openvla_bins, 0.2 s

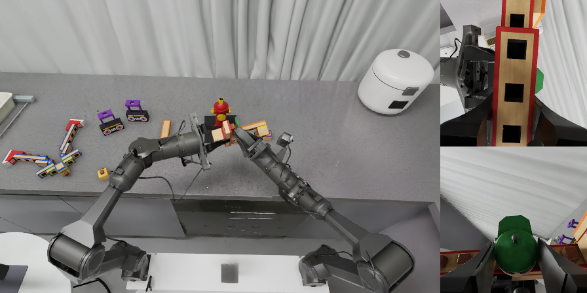R 56 -35 725, -70 -70 11, -2 18 98, 47. L 9 -31 706, 93 -21 29, -26 -95 15, 31. Camera 870, 0 -55 -83

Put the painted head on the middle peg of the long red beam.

127 129 128 128 128 128 7 129 130 127 128 128 128 0
